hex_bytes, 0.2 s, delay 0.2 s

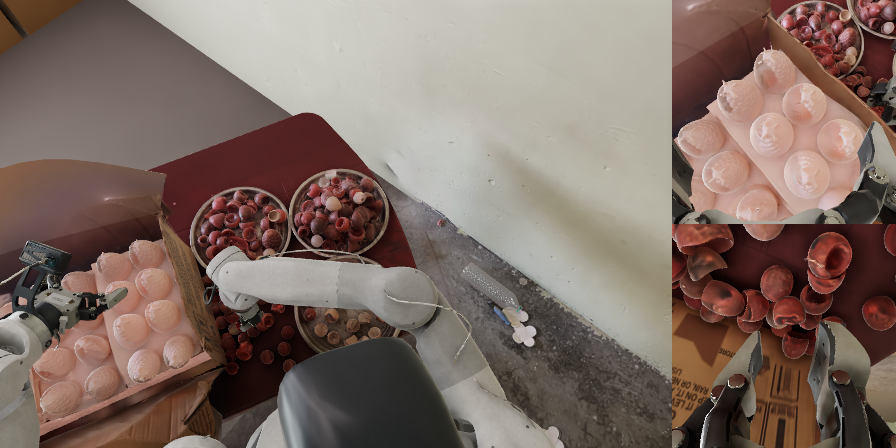R -224 1088 273, -12 99 -4, 72 7 -69, 36. L -448 827 278, 24 58 78, 95 2 -30, 126. Camera 1169, -1 91 42, 100 1 0

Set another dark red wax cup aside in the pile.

80180C80E8028087FDB91800800800800800800000
